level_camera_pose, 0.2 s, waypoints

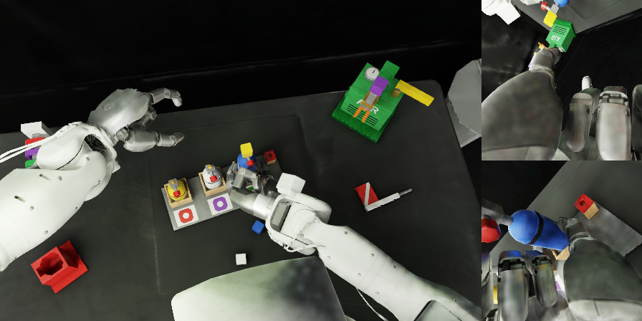R 15 962 326, -9 27 96, 100 0 10, 38, tips -55 -71 200, -52 -120 200, -27 -76 100, -7 -79 93, 14 -82 85. L -127 781 354, 66 73 16, -9 -14 99, 55, tips -52 64 198, -50 128 198, -26 77 98, -6 78 94, 16 80 88. Camera 1028, 0 94 33, 100 0 0
R504740331491527596600500510038t500500500i500500500m500500500r500500500l500500500 L468695339566573516491486599055t500500500i500500500m500500500r500500500l500500500

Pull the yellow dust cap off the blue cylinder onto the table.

R504741332491526596600500509000 L489700335534593514540472587057i500499500
